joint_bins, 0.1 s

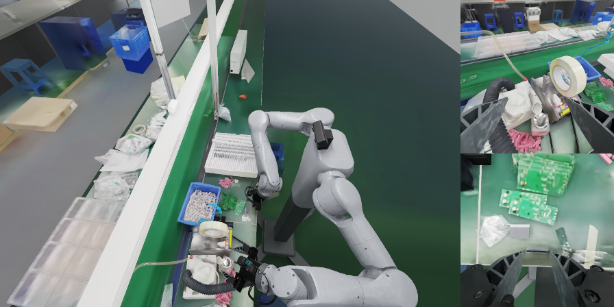R joints -8 -81 -31 -112 154 -24 -67, 262 47 37, 25 1 -97, 0 -100 -1, 31. L joints 153 -35 -160 -118 -57 42 -37, 354 406 289, 74 -30 -60, -36 -93 1, 78. Camera 331 566 1117, 8 -63 -77, -99 -12 0

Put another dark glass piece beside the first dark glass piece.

127 127 127 130 127 128 129 52 128 128 128 128 128 128 128 255
